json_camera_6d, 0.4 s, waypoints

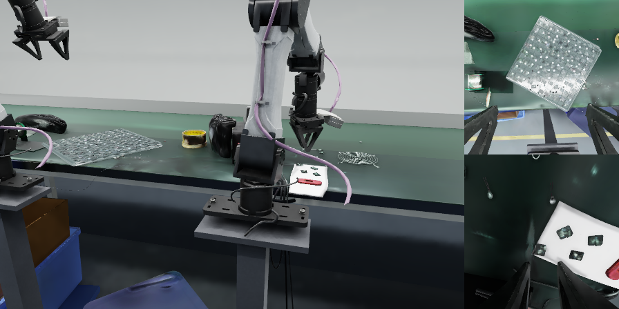R 204 -27 931, 9 91 41, 16 39 -91, 27. L -524 -288 972, 13 70 70, 97 7 -25, 90. Camera 337, 0 -95 -32
{"right": {"position": [0.204, -0.027, 0.931], "rotation": [0.984, -0.140, 0.108, 0.155, 0.391, -0.907], "gripper": 0.027}, "left": {"position": [-0.524, -0.288, 0.972], "rotation": [0.224, -0.707, 0.671, 0.966, 0.067, -0.251], "gripper": 0.090}}

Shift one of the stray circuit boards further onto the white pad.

{"right": {"position": [0.193, -0.013, 0.946], "rotation": [0.997, -0.063, 0.049, 0.069, 0.373, -0.925], "gripper": 0.026}, "left": {"position": [-0.524, -0.288, 0.972], "rotation": [0.224, -0.707, 0.671, 0.966, 0.067, -0.251], "gripper": 0.090}}
